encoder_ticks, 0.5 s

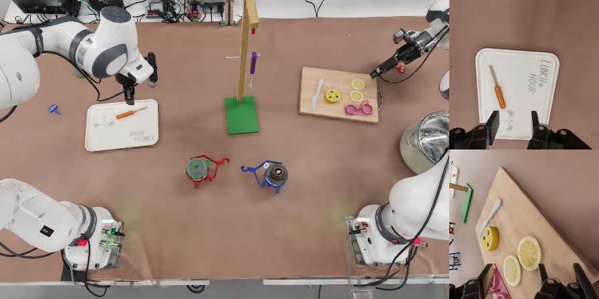R joints -23 55 0 -69 35 86 -65, 613 -607 76, -26 72 -64, 42 -51 -75, 56. L joints -30 -5 4 -132 12 119 48, 429 371 214, -6 21 -98, -98 -18 2, 39. Camera -92 24 1045, 36 1 -93, 0 -100 -1
1783,2670,2053,1262,2444,3028,1312,56,1707,1997,2090,549,2180,3400,2590,39

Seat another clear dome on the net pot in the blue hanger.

1775,2647,2025,1231,2482,3056,1446,56,1751,1998,2149,550,2186,3458,2723,40
